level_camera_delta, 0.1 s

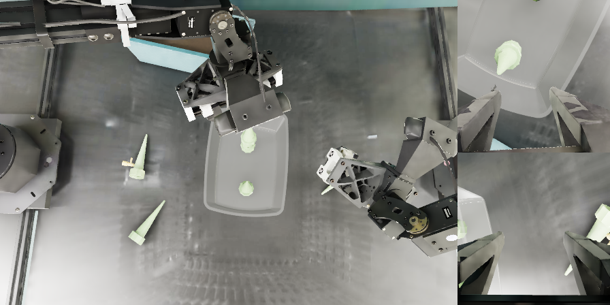R 183 576 123, -18 78 60, 88 40 -26, 48. L -7 530 191, 10 95 -29, -92 -2 -39, 37. Camera 686, -3 97 24, 100 3 0

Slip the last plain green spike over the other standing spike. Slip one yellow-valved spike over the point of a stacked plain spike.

R500502487475526496500 L460501488494526501510
